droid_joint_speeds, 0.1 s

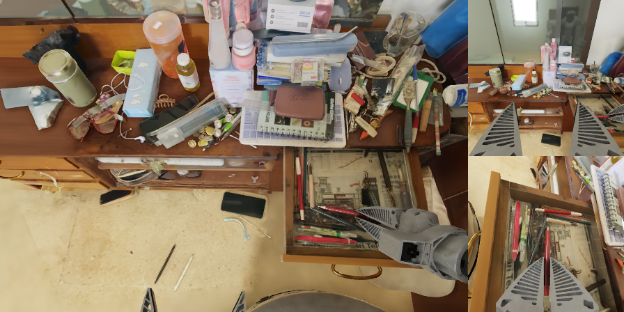R joints -55 0 -8 -107 -72 -6 73, 515 -63 31, 44 34 -83, 89 -7 45, 8. L joints 128 -4 -8 -164 -6 17 -5, 338 266 269, 93 2 -37, 2 -100 1, 119. Camera 370 192 717, 38 7 -92, 5 -100 -5

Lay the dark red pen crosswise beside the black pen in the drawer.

[-0.03, -0.08, 0.04, -0.03, 0.10, 0.13, 0.03, 1.00, 0.00, 0.00, 0.00, 0.00, 0.00, 0.00, 0.00, 0.01]
